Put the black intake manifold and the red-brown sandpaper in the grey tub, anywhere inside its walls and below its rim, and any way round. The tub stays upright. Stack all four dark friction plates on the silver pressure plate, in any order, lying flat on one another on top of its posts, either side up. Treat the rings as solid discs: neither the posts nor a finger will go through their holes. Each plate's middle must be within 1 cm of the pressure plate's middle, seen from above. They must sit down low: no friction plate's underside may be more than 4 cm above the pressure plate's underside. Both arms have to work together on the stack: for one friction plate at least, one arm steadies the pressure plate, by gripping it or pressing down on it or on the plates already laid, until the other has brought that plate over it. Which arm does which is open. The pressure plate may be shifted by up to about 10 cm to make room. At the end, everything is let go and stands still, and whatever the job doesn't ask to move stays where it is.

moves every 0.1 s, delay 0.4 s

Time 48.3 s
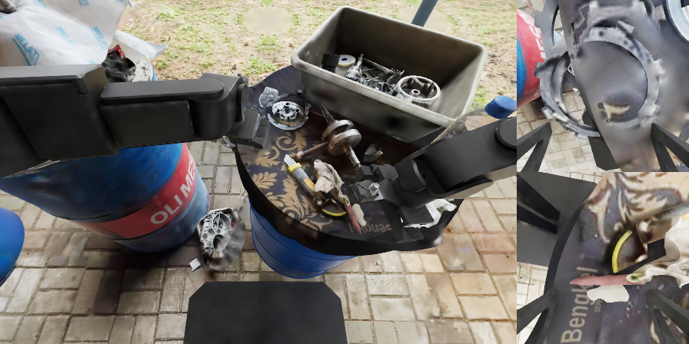C560 R551608289463593493482501598092e633525276 L488610335504598517598500478099e420545304

R497502503 L508498507
R497503503 L509498508
R497504503 L508498510
R497503503 L508498508
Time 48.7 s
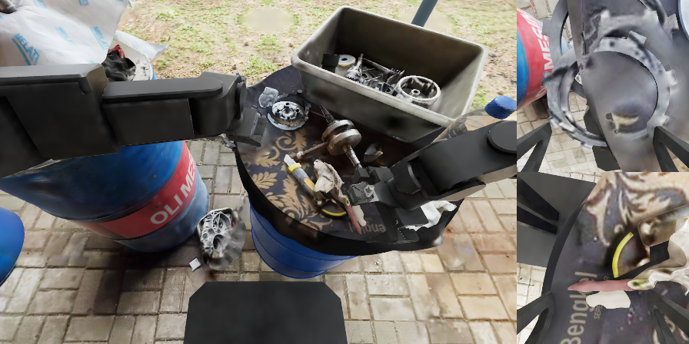C560 R550610289463593493482501598092e632526277 L487611337503598517598501479099e420545304

R498502503 L507498506
R498501503 L507498504
R498501503 L506498504
R498500502 L507498504
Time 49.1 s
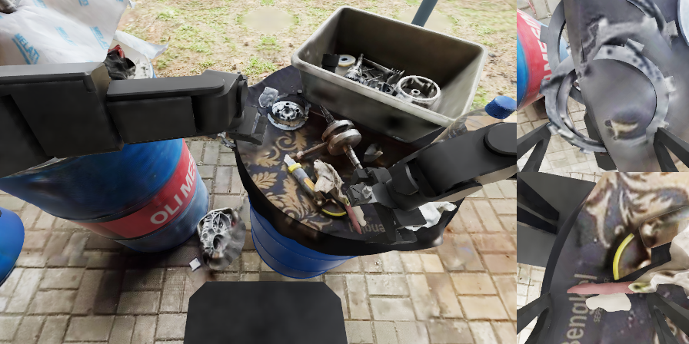C560 R550610289463593493482501598092e632526277 L487612338503599517598501478099e421545304

L506498504
L506498502
L503498501
L502498500
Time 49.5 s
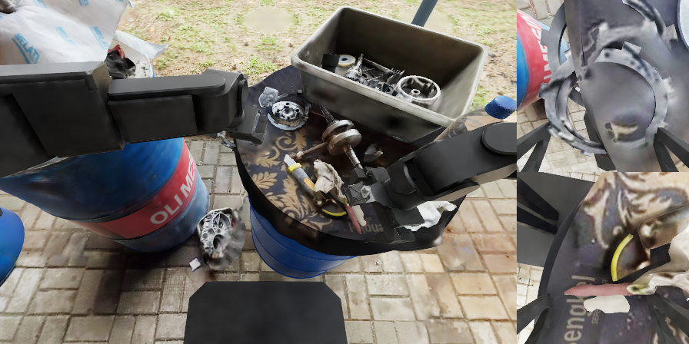C560 R549611289463593493482500598092e631526278 L488612339503599517598501479099e421545305

L501498501
hold
hold
hold
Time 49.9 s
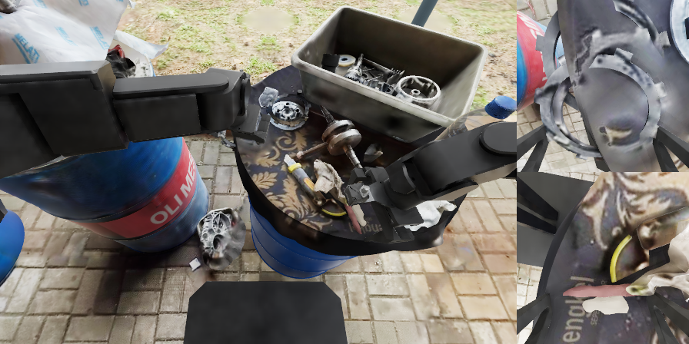C560 R549611289463593493482500598092e631527278 L489612339503598517598501479099e423545305

hold
R500500501500500500472 L500499500500500500483
R500499501500500500472 L500499500500500500483
R500499500500500500484 L500499500500500500489
R500499500500500500493 L500499500500500500489
R500499500500500500493 L500499500500500500489
R501499500500500500493
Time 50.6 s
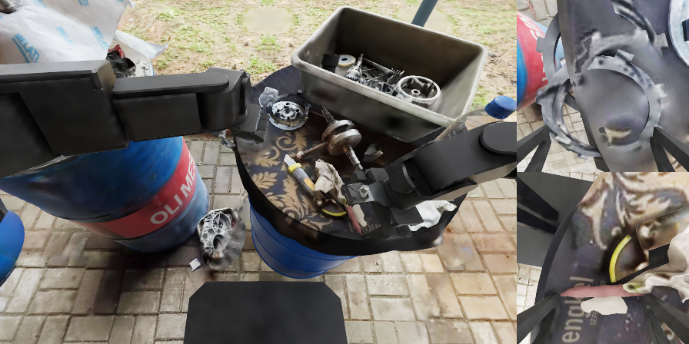C560 R549611290463593493482500598075e631527278 L489611340503598517598500479094e423545305

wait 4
R507489502
R513479503
R512468505
R506461505503501501490
R499458501503499502490
R499457502502500501504
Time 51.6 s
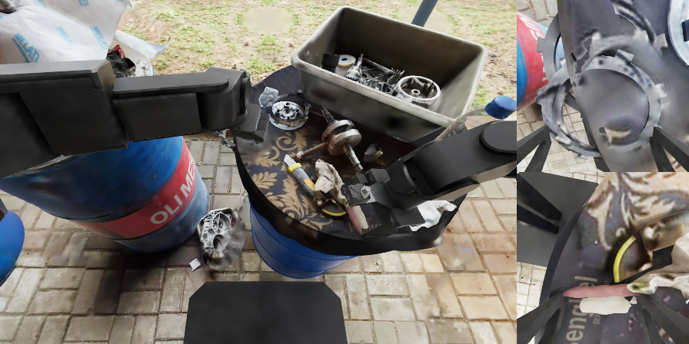C560 R550609289463593491481502598071e632525277 L489611340503598517598500479094e423545305

R500457504
R500458505503499501490
R503466517503503500490 L500490500502500500490
R506474529503508498504 L500480500504500499490
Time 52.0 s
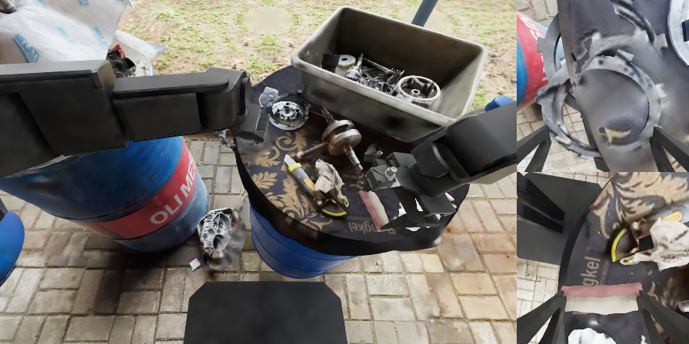C560 R553597289464593490483503598071e635518273 L489611340503598517598500479094e423545305

R506482528502508498500 L501480500505501499490
R507488534503508498490 L504485501504501499490
R508491538502509497490 L505489503504500500490
R508491543501510497504 L507488506505500500490
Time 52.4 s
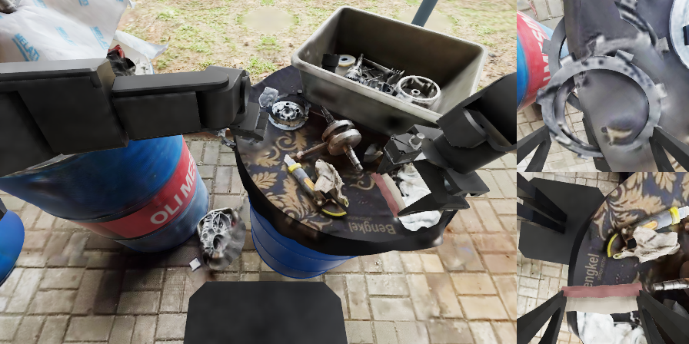C560 R554584291465593491485504599071e636511270 L489609340503598519598501480094e423544305

R504492530502507498500 L509491503504502500490
R505493530502507498490 L516495504503502500490
R507492533501508497490 L520498508503501500490
R508491542501510496504 L525498512504501500490
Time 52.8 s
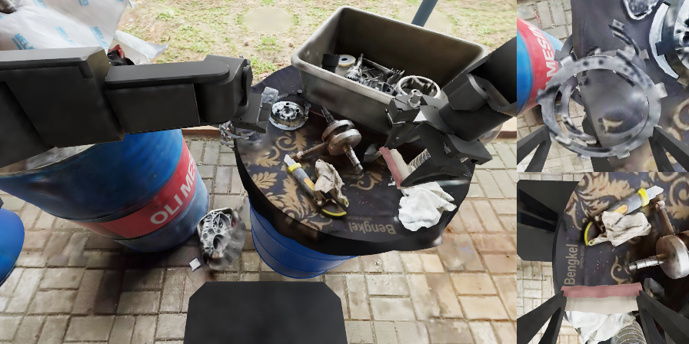C560 R558581303468595495497505600071e635508271 L490604342504597524598501481094e423542306

R505492530501507498500 L513500510
R506493529502507498490 L512501511502499500490
R508493533501509497490 L516501514503498500490
R508491541501510496504 L524500515504499500490
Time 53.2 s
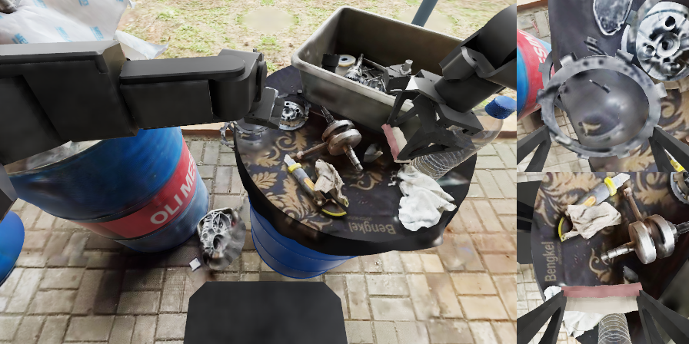C560 R560580315472596498508504600071e633507275 L498602343506596527597500478094e428541308

R505493529501507498500 L517500509
R506493528501507498490 L513501510502499500490
R508493532500509497490 L515501514503498500490
R508492541501510496504 L523500515504499500490
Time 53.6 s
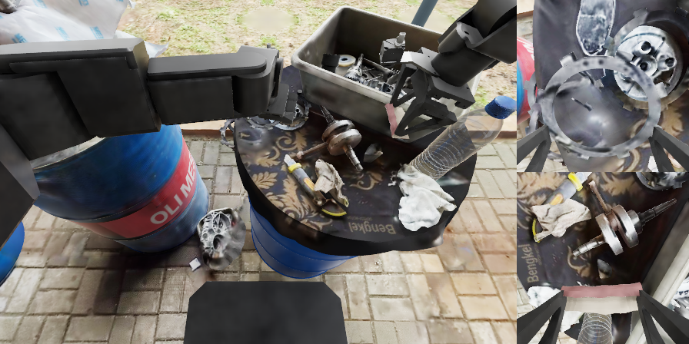C560 R563578326476597501520504598071e630505279 L505601347506595530598501478094e435542310

R505492529501507498500 L516501509
R507493528501508498490 L508503508
R509493533500509497490 L505505509502498501490
R508491538500509496504 L508505507e511509498
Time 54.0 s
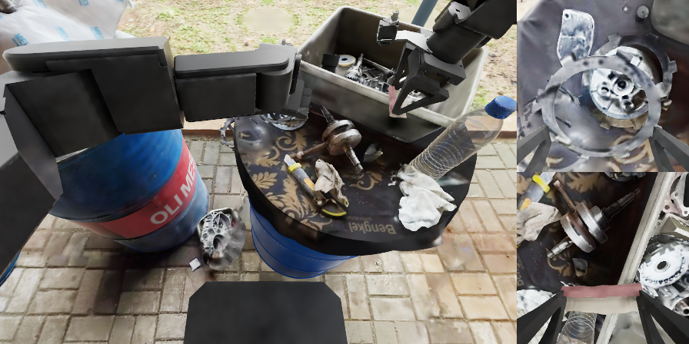C560 R566577338480598502530504595071e626504284 L513601351506594534598501479094e443542312

R505491529501507497500 L507504503e508508498
R506492523501506498490 L502508499
R506493521501506499490 L498510498
R504493521501505499504 L499509498
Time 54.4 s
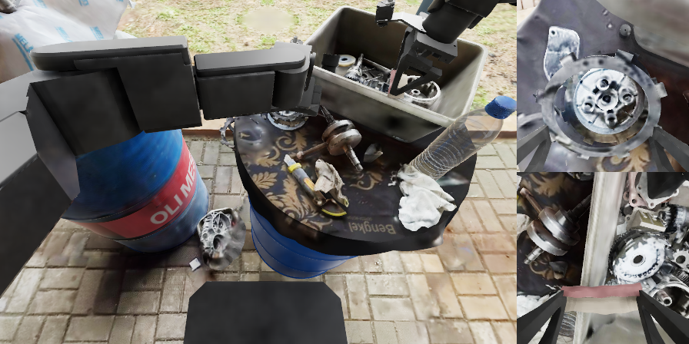C560 R569577349485599503541503591071e621504289 L518601355506593537598502479094e449543313

R502494517501504499500 L499509498
R502495514501504499490 L499508498
R501496511e490492506 L500507498
R501496510500502499504e490492506 L500506498
